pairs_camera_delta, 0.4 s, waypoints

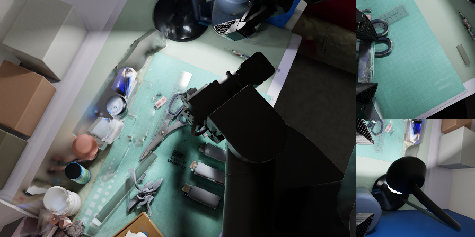R 88 -220 747, -54 0 84, 29 -94 18, 105. L 53 2 847, -2 14 99, 62 78 -10, 71. Camera 878, 0 -23 -97

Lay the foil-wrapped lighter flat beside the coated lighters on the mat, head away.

L: position x=+47 y=+15 z=+0 rotation rx=+1.0 ry=+0.1 rz=-18.0 grip=-5
